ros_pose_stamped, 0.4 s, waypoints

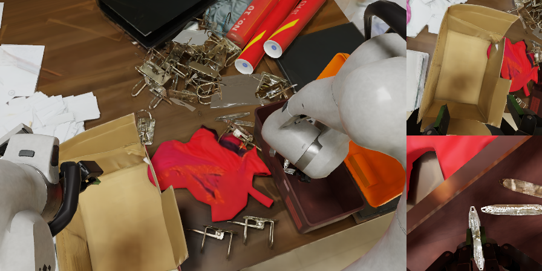R 372 -411 36, 4 8 -100, 86 -51 -1, 14. L 360 137 381, 29 -14 -95, 35 -90 24, 88. Camera 73 -13 1049, 44 -15 -89, -33 -94 0
right_pose: {position: {x: 0.3717, y: -0.4112, z: 0.0360}, orientation: {x: -0.867, y: -0.496, z: -0.036, w: 0.024}}
right_gripper: {position: 0.0143}
left_pose: {position: {x: 0.3595, y: 0.1371, z: 0.3807}, orientation: {x: 0.967, y: 0.196, z: 0.128, w: 0.100}}
left_gripper: {position: 0.0876}

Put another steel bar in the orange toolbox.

right_pose: {position: {x: 0.3723, y: -0.4106, z: 0.0247}, orientation: {x: -0.867, y: -0.496, z: -0.038, w: 0.023}}
right_gripper: {position: 0.0000}
left_pose: {position: {x: 0.3596, y: 0.1369, z: 0.3809}, orientation: {x: 0.967, y: 0.197, z: 0.128, w: 0.100}}
left_gripper: {position: 0.0872}
